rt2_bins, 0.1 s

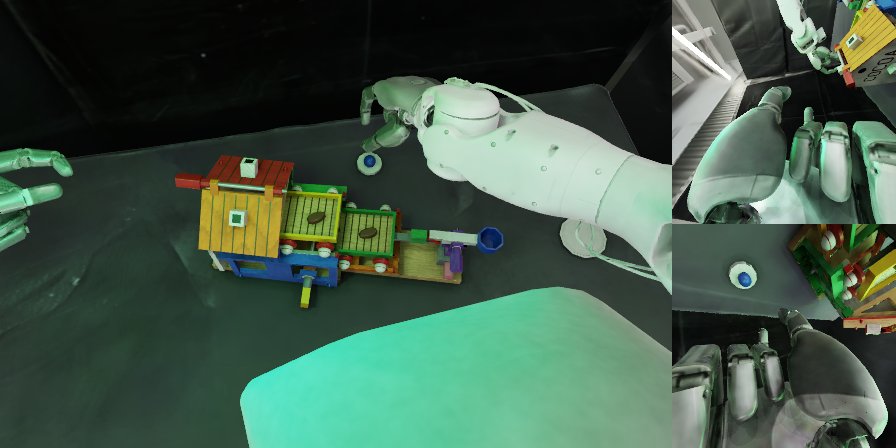R 621 -74 112, 12 36 -93, -97 23 -4, 34, tips -48 -73 199, -45 -115 199, -25 -78 97, -5 -81 92, 14 -86 82. L 479 313 312, -2 -99 -13, 83 6 -56, 39, tips -49 71 197, -48 119 197, -27 76 99, -5 78 94, 13 84 84. Camera 159 60 799, 41 -7 -91, -17 -98 0

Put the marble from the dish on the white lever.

0 127 122 112 128 131 123 159 128 128 128 128 128 128 128 128 128 128 128 128 128 128 128 128 128 128 128 128 128 147 128 128 128 128 128 128 128 128 128 128 128 128 128 128 128
